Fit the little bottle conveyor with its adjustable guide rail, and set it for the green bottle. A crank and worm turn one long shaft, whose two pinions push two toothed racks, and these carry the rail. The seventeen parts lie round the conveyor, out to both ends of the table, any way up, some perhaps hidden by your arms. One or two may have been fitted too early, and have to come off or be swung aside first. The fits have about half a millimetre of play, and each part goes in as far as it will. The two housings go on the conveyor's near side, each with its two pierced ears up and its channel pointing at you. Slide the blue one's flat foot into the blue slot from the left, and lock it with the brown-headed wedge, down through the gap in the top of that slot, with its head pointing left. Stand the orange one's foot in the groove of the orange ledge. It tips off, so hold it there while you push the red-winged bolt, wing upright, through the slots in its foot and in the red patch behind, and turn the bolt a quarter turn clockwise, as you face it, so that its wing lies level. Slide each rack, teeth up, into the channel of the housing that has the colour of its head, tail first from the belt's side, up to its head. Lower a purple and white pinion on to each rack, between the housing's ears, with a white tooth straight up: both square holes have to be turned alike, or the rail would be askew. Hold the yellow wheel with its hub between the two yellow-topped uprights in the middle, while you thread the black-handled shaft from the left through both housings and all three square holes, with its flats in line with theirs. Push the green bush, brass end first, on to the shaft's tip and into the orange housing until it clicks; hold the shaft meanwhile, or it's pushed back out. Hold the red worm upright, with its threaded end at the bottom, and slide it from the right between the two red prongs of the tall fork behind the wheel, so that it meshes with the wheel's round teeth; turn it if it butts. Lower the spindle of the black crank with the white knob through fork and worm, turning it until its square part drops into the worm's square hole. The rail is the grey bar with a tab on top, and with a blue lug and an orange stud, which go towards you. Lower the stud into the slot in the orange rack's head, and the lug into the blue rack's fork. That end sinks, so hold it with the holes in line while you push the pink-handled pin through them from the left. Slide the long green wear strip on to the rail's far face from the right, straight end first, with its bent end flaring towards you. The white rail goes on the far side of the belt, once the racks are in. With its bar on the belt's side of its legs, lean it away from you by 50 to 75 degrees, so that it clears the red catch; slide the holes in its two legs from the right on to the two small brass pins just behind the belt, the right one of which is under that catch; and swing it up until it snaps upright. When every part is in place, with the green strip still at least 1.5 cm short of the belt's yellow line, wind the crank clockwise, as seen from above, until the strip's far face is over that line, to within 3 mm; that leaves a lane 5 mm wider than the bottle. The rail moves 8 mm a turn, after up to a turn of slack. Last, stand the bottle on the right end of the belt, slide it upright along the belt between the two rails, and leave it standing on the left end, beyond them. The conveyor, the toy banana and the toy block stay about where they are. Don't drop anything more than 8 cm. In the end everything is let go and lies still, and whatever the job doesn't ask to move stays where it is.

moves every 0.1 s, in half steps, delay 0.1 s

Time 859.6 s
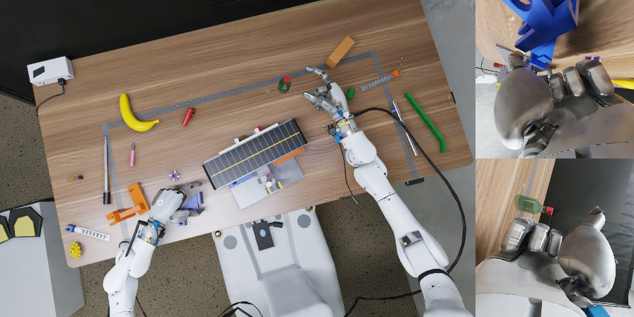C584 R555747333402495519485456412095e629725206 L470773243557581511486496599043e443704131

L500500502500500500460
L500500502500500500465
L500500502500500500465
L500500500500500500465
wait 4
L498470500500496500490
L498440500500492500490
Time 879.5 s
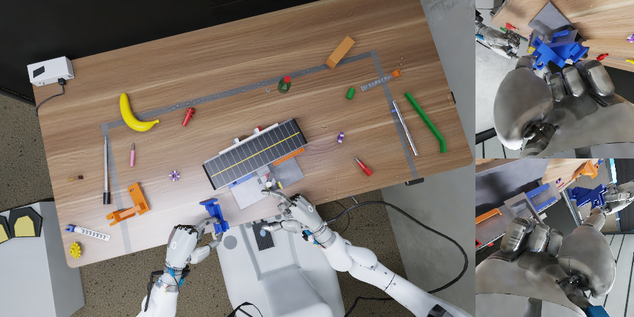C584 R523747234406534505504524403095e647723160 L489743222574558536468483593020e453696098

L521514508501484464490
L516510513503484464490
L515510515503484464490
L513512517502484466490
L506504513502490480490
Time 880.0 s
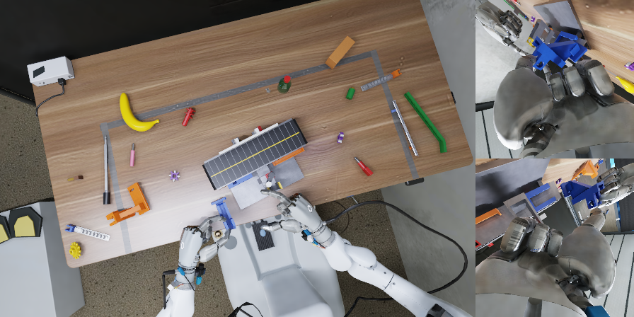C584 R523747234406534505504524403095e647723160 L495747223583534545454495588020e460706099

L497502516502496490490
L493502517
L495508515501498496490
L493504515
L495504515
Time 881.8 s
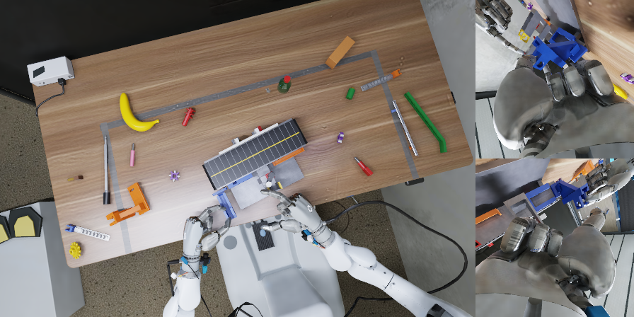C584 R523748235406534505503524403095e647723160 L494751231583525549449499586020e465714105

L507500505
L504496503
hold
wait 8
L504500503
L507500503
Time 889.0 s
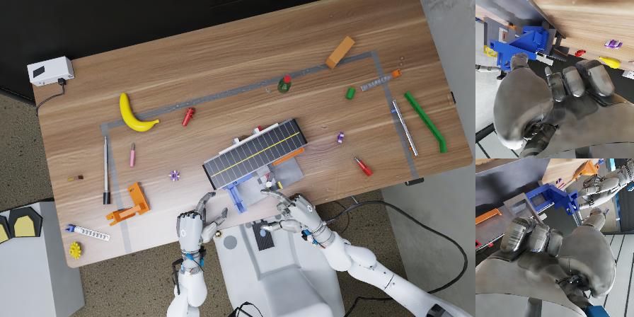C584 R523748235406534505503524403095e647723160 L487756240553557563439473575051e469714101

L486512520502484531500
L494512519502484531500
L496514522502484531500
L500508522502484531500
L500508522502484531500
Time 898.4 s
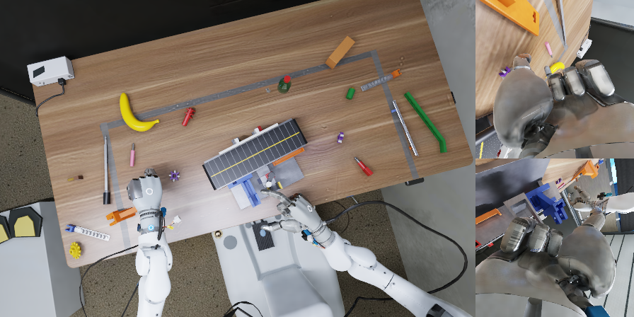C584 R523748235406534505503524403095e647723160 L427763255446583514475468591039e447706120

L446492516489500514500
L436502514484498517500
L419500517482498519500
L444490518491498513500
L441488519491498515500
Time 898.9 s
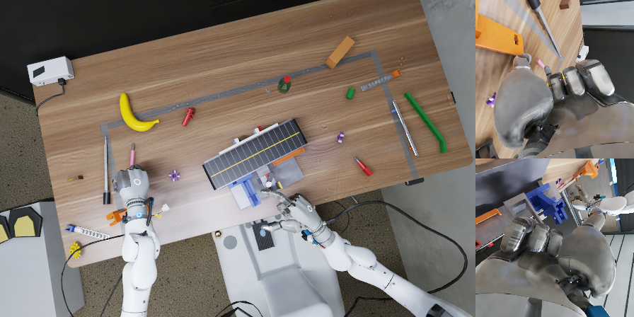C584 R523748235406534505503524403095e647723160 L413765258436576504479477595039e443703129

L436500516485500515500
L419500517482498519500
L437484519491498515500
L444488518491498513500
L434498516487498514500
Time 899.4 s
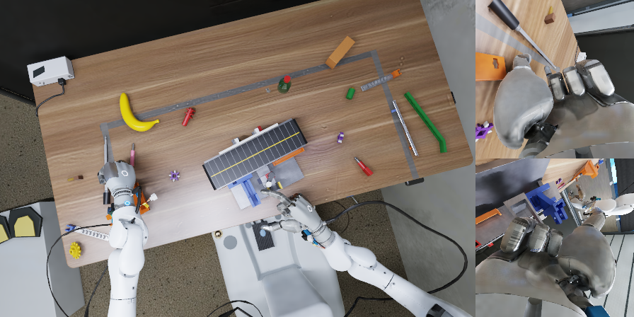C584 R523748235406534505503524403095e647723160 L400766260427568495481487597039e440701138

L420504515482498517500
L439492519491498513500
L444496518494498509500
L441508511492498509500
L440514505493498507500
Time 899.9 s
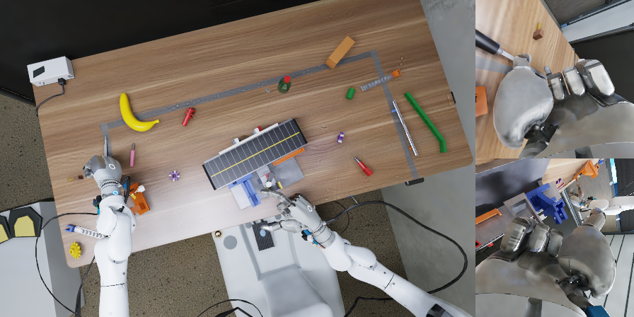C584 R523748235406534505503524403095e647723160 L385769261420558487481496598039e439700147

L449506511497498506500
L470502509
L481508504
L481512503
L478516496
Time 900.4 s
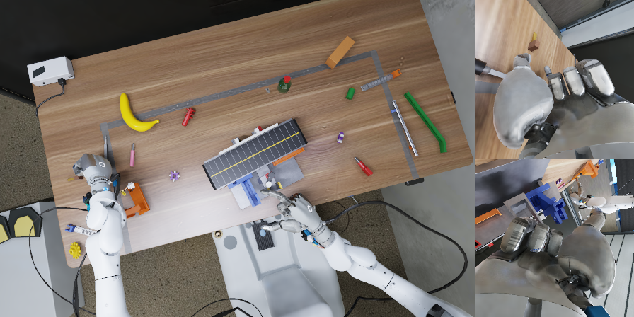C584 R523748235406534505503524403095e647723160 L375771262418555485481498598039e439700153

L482512499
L486508499
L488508500
L488508500
L488510500
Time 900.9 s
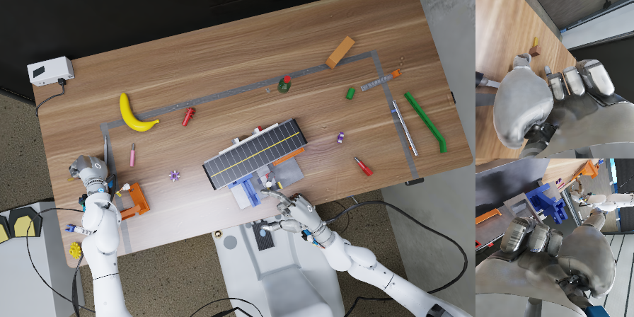C584 R523748235406534505503524403095e647723160 L371774261418555485480498598039e439700154

L490508500
L496504501
hold
hold
hold
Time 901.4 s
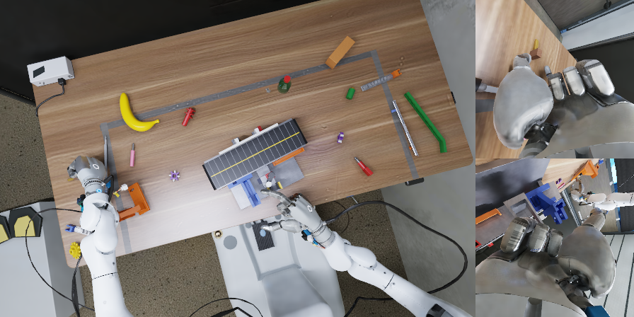C584 R523748235406534505503524403095e647723160 L370775261418555484480498598039e440700155

L494510501
L486518499500502502500
L484518497
L486512499
L489506502
L489506502
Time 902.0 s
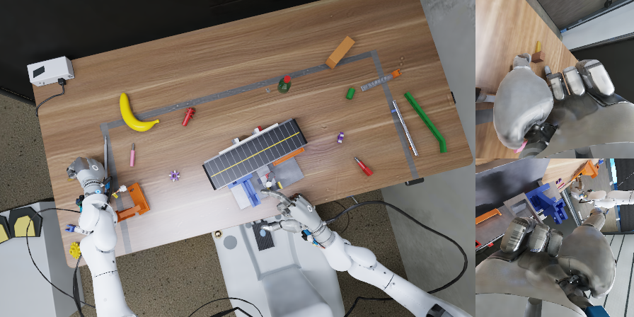C584 R523748235406534505503524403095e647723160 L367778260418555485481499598039e440701157

L490506500
L486506499
L488506500
L494502501502500500462
L498500502502502500462
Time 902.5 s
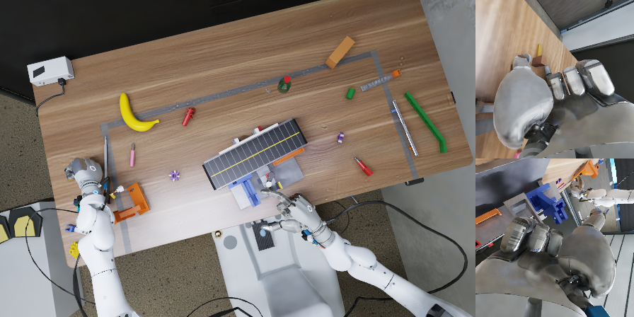C584 R523748235406534505503524403095e647723160 L364780260418555485481499598024e441701159

L498500500500502500492
L496500497498500502494
L496500497500498502494
L498500498500498500494
hold
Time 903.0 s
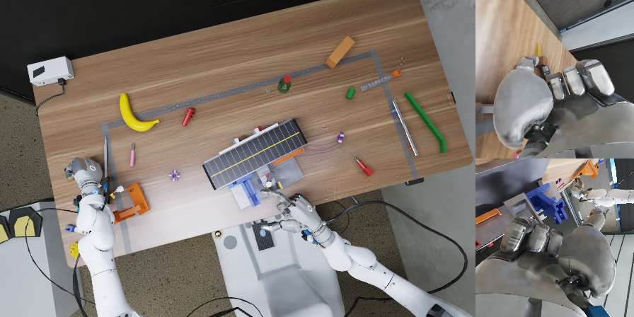C584 R523748235406534505503524403095e648722159 L364780260417554486482498598009e440700158

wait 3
R498454502 L504470501
R498408502 L508440500500500498494
R500376500500498500500 L541424500506500489494
R500382500 L575430492510498480494
R497398504499496496500 L584456487508500477494
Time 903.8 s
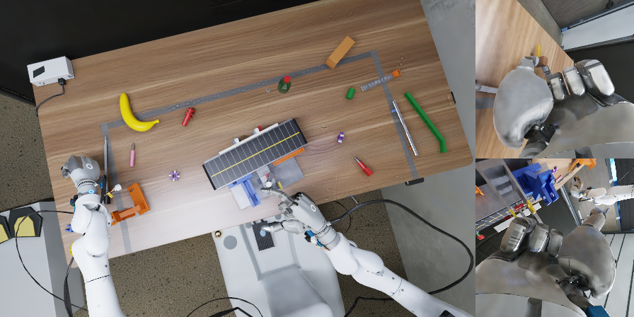C584 R522731236407536505504523403095e651720157 L370768261422561486479496598009e438697153

R495416507495494493500 L574476484504500480494
R494424511493494493500 L568480484503500482494
R495444507496496497500 L546484493504500491494
R491454515495492493500 L543486490504500491494
R486460522490488488500 L557480490505498485494
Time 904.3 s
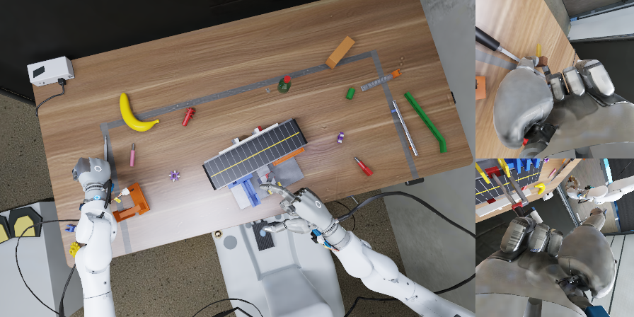C584 R520714238409542497511516402095e653719160 L388760260434574490477493597009e436695142

R484440530492488486500 L564470494506498481494
R488452522496492491500 L544484492502500488494e496488479
R488460522495492493500 L544484492504500489494e496488479
R483476523490490488500 L554476492505498485494
R482470531492488486500 L566470494507498483494
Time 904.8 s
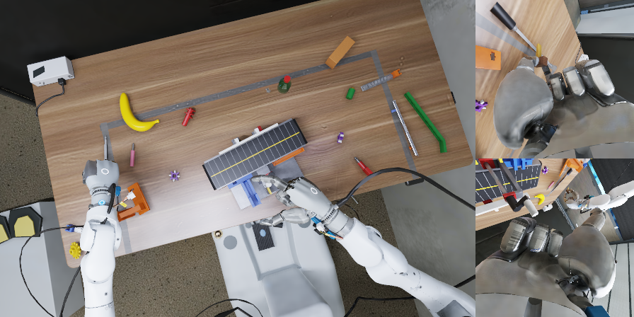C584 R517708242415550485520505402095e649722171 L400753259444583493475491596009e436693137

R485468524497490493500 L546486493504498489494
R485476526495492493500 L548490493505498487494
R483488527490490488500 L560484493505498483494
R480486531490488486500 L572474495508498481494
R485484524496492491500 L550488495505500487494
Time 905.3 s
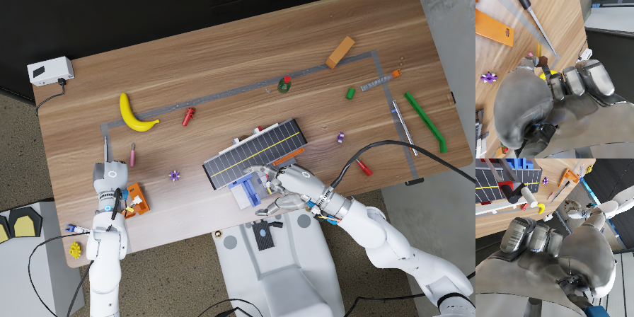C584 R513706248423557472529493405095e643724189 L413746259456590497471489595009e437694133

R485488524496492491500 L552492494505500485494
R481498523490488488500 L562486494505498483494
R480496533488488486500 L574482496508498479494
R485490526494492491500 L554492496505498485494
R485494526494492491500 L552494496505498485494
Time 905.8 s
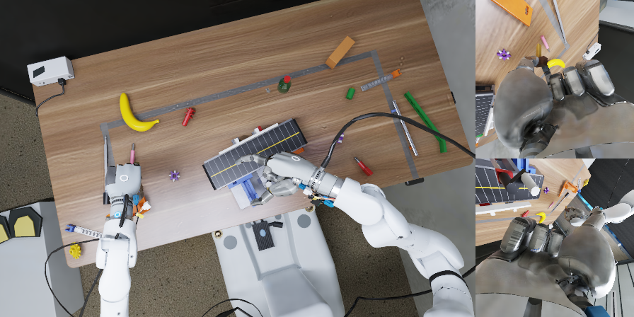C584 R510705254432562461536482408095e636721207 L428742258469595501469488594009e440698129

R483508523490488488500 L564490496508498481494
R481510533488488486500 L576486496508498479494
R485504524492492490500 L554496496505498485494
R485514524494492491500 L553496498507498485494
R483532523490488486500 L562494497508496481494
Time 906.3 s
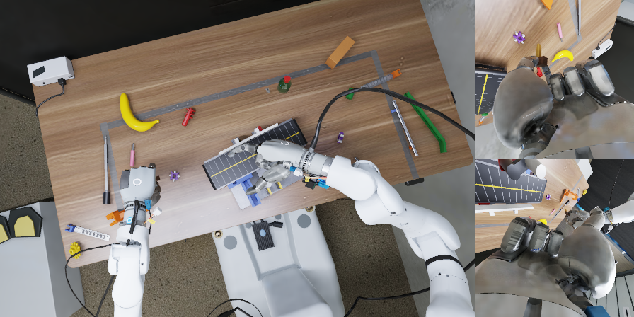C584 R506708259442564450541470414095e631715220 L441739257482598506465488593009e444703126

R482544529487488483500 L578494497508496477494
R486526522492492490500 L554498496505498483494
R490536512495496495500 L558502495505500483494
R493556507497496495500 L566502496508498481494
R495576505495496495500 L580502495510496478494
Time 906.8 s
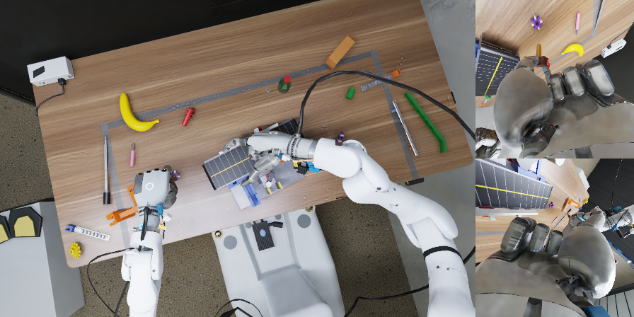C584 R503718264452565441544460420095e627712226 L458738257499599513461488591009e450710123

R499556504497498495500 L556504494505498483494
R500548502 L556504496505498483494e521514486
R500548502 L564502498508496481494e525518484
R502560502496500497500 L581504493508498477494
R502546500 L554502494505498485494
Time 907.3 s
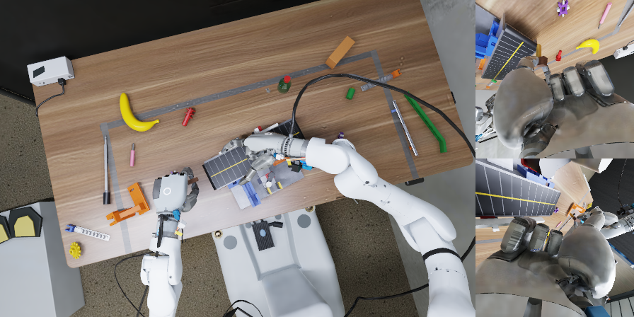C584 R502729265453565440545459421095e627714224 L472738256512597519457488590009e456715120

R502522500 L552502496505498485494
R500506500 L564500498508496481494
L580504495508498477494
L554502496505498483494
L546508494505498485494
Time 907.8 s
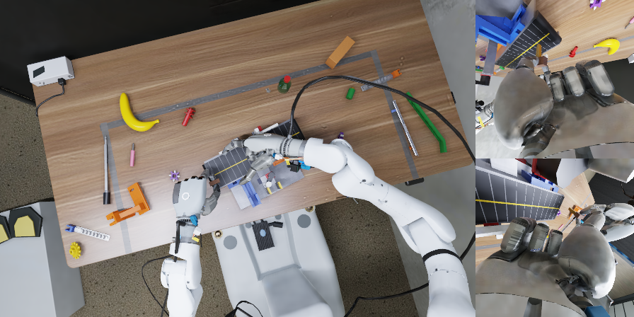C584 R502733265454565439544457421095e627714223 L487738255526593525454490588009e464720117

L547510497507496485494
L554516494505498485494
L542512496505498487494
L527508497502498490494
L513516498
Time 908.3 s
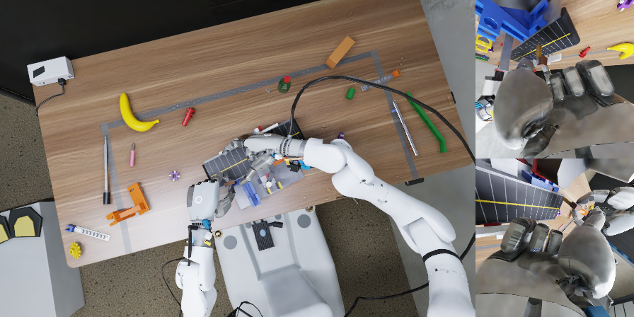C584 R502734265454565439544457421095e627714223 L497740255536588530452490587009e471722113

L504522501
L502524500
L502520498
L500518498
L502520498
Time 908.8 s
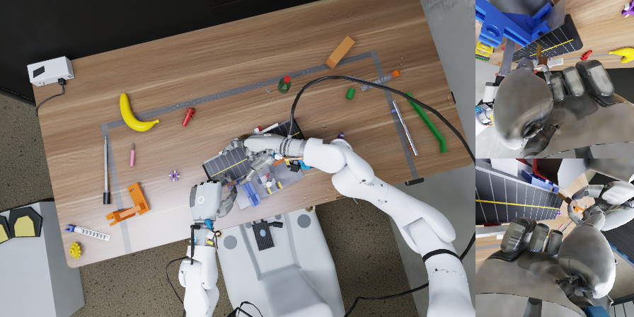C584 R502734265454565439544457421095e627714223 L498744255537588530451491587009e473723113

L502520498
L502514498
L500508498
L502504498
hold
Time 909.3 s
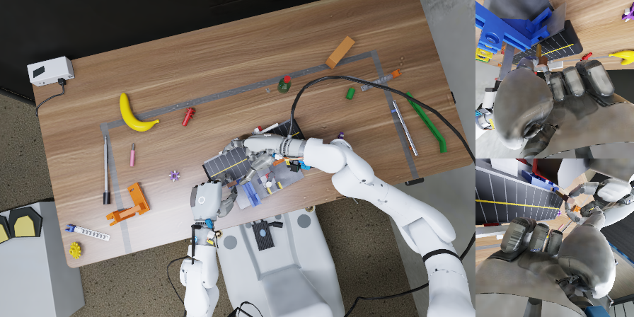C584 R502734265454565439544457421095e627714223 L499747255537588530451491587009e473723112

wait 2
L500508500
L500514500498500498494
L500512500
L500510500496498499494
L500512502
L502506502
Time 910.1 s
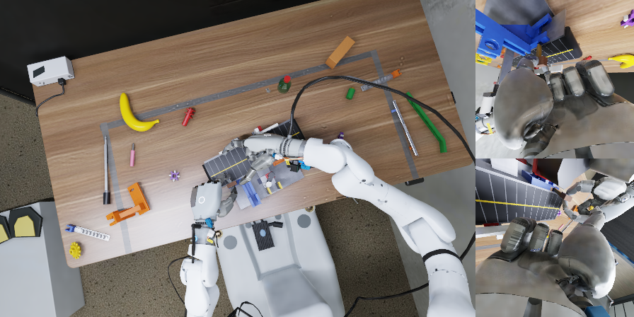C584 R502734265454565439544457421095e627714223 L499750254538588528451493587009e474723112

hold
hold
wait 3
L498502502
L498506502
L500510500
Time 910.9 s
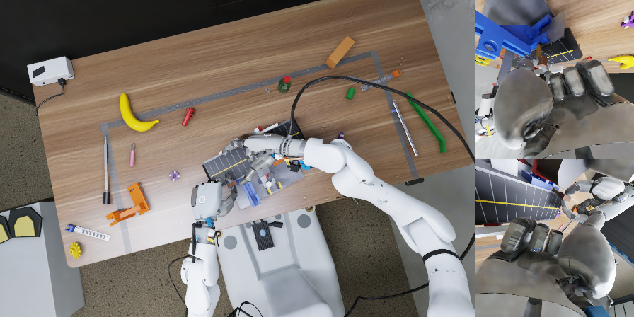C584 R502734265454565439544457421095e627714223 L498750255538588528450493587009e474723112

L500510500
L500510500
L500512498
L502508498
L502504498
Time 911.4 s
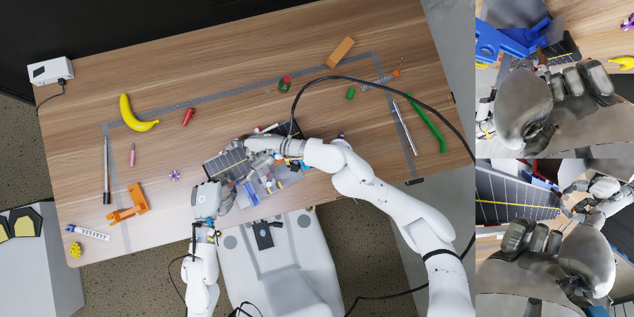C584 R502734265454565439544457421095e627714223 L498752255538588529450493587009e474723112

hold
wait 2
L502508498
L502514500
L502516500
L502514500498498500494
